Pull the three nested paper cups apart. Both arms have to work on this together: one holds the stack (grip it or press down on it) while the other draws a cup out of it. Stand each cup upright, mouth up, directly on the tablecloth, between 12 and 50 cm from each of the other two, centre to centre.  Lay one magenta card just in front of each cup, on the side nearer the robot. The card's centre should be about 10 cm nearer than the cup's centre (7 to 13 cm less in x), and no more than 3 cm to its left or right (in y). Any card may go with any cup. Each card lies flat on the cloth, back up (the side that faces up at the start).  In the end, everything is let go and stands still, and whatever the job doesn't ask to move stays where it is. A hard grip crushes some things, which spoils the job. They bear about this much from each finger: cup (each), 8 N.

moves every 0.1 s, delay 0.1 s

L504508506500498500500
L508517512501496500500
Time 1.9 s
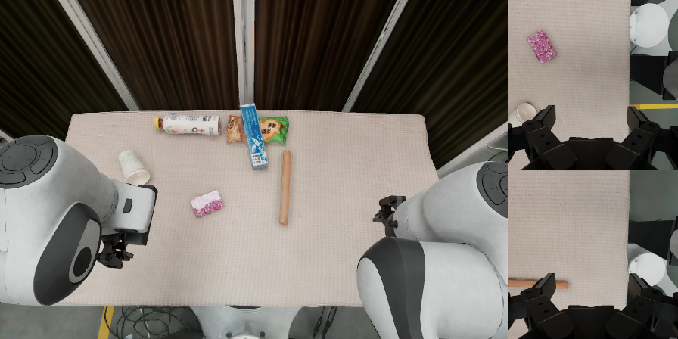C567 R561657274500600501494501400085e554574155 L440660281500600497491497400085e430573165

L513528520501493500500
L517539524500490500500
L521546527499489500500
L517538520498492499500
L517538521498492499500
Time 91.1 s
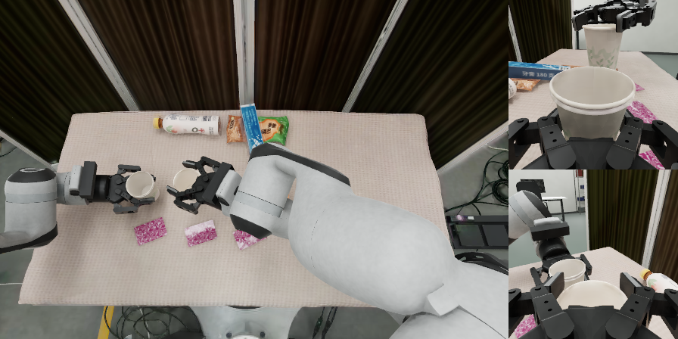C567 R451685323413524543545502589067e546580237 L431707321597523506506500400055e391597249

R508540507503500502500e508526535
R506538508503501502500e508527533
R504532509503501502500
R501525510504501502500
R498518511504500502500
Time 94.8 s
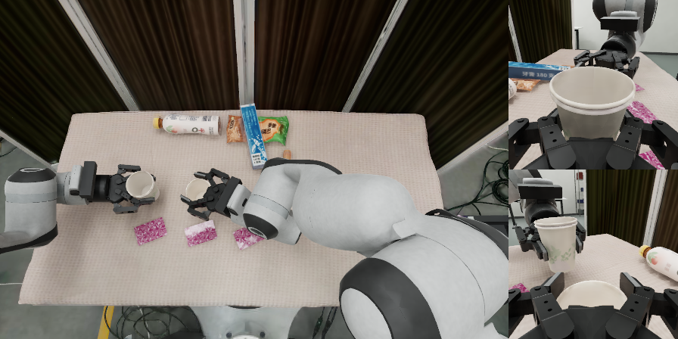C567 R454707324412521544545500590067e548594253 L431707321597523506506500400055e391597249

hold
hold
hold
R500500500499500500518
R500500500499500500518
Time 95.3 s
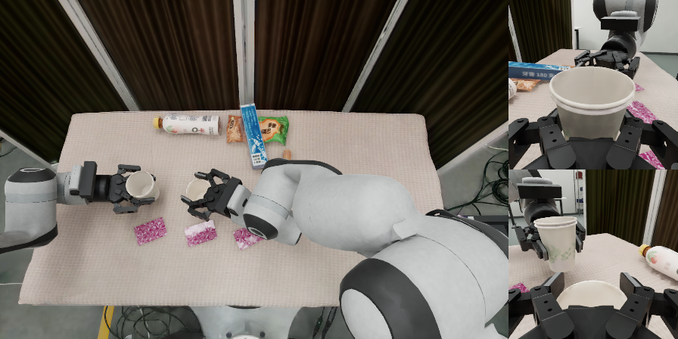C567 R454707324413521544545500589067e548594253 L431707321597523506506500400055e391597249

R500500500499500500517
R500499500500500501505
hold
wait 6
R500494500
R500488500
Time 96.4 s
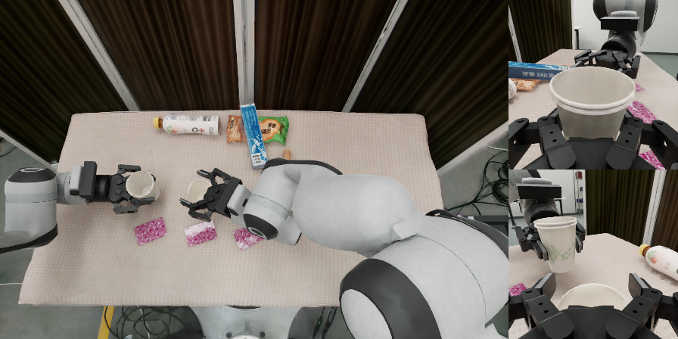C567 R454707324413521544545500589085e548593253 L431707321597523506506500400055e391597249

R498483499
R496478497
R486477492
R477477487
R468480482
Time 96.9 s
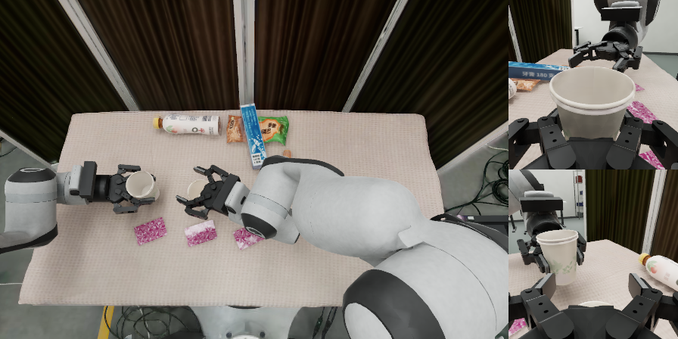C567 R452701324412519544545501589085e548591250 L431707321597523506506500400055e391597249

R464483481
R466485482499499497500
R477491488500500497500
R481494497501500497500
R484497503501501497500
